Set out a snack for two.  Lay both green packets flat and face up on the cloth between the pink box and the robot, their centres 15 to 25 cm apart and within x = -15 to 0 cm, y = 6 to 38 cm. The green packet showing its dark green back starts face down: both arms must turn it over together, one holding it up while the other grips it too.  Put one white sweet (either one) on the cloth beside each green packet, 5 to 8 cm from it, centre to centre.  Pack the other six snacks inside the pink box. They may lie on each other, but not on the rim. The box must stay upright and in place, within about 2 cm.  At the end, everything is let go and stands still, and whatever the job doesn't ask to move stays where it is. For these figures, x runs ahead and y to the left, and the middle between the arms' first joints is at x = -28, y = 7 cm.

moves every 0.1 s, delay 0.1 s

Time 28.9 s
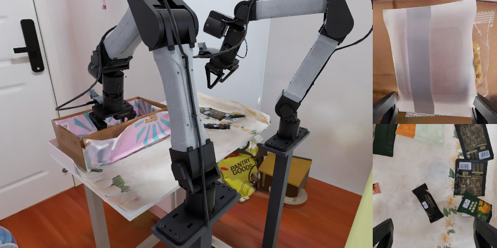C524 R525563470471593521554498584080 L442585430485597516569499572074

R506562489495470492491 L491403482510499511524
R501549491495473493491 L496410466510500511511
R500543491495477492491 L498418457509500511500
R498530493496484495491 L501426451508501510500
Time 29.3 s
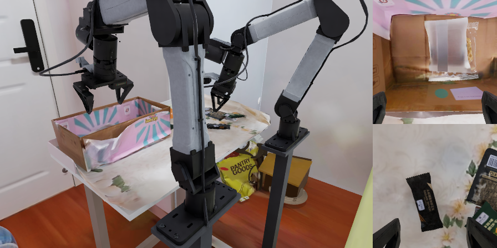C524 R526582468474596510531498595066 L441560421479596521567499574098

R498523494497490497494 L502429449507502509500
R500514495497495498500 L503435451507503509500
R501509495497497498500 L503440455507504509500
R501506496497498499500 L504457464506505509500
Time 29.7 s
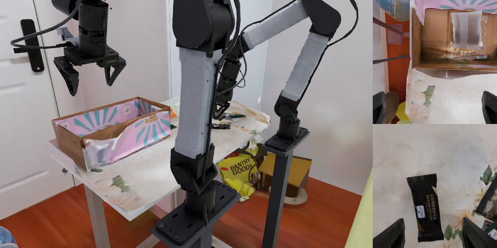C524 R526588468475597507521499598059 L441541401475594523564498576098

R500506496497499499500 L504471471506505510500
R501505496497499499500 L506486485505505508500
R501505496497499499500 L507497494503504505500
R501505496498499498500 L506501501502504502500
